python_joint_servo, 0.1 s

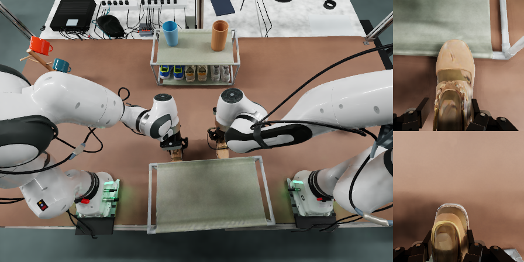R joints 42 8 19 -138 6 141 56, 210 -101 100, -12 -2 -99, 3 -100 2, 48. L joints -49 16 -9 -141 -31 143 144, 169 134 35, -41 -5 -91, -9 100 -1, 60. Camera -50 18 932, 35 1 -94, -1 -100 -1
right.servo_j([0.730, 0.133, 0.339, -2.407, 0.103, 2.469, 0.970])
right.gripper.move(0.048)
left.servo_j([-0.858, 0.283, -0.163, -2.466, -0.542, 2.489, 2.511])
left.gripper.move(0.060)

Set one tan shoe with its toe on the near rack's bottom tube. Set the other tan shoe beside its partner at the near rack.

right.gripper.move(0.009)
left.servo_j([-0.842, 0.203, -0.144, -2.467, -0.502, 2.403, 2.490])
